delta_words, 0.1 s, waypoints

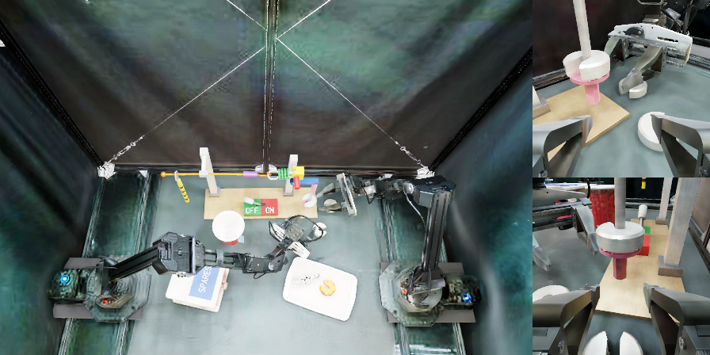R 210 1196 502, -96 20 -20, -21 0 98, 41. L 156 1192 424, 63 28 73, 75 2 -66, 56. Camera 1242, 2 89 45, 100 -2 0

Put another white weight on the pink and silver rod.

R right 5 down 2 tipnear 1 cw 1 close 1 L right 10 up 1 near 22 tipnear 2 cw 4 tipleft 2 open 2
